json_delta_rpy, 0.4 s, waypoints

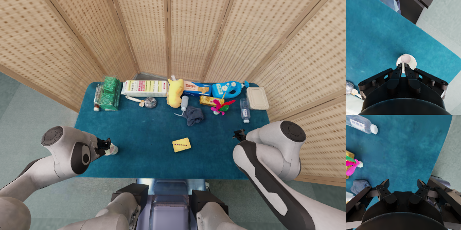R 376 -342 171, 0 0 -100, -94 -34 0, 85. L 303 385 128, 0 -4 -100, -59 81 -3, 7. Camera 253 2 853, 37 3 -93, 9 -100 0

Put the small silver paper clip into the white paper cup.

{"right": {"position": {"x": -0.8, "y": 0.2, "z": 0.5}, "rotation": {"roll": 0.5, "pitch": 0.0, "yaw": -0.1}}, "left": {"position": {"x": -0.6, "y": 12.4, "z": -4.1}, "rotation": {"roll": 2.2, "pitch": 0.2, "yaw": -1.0}, "grip": 0.00}}
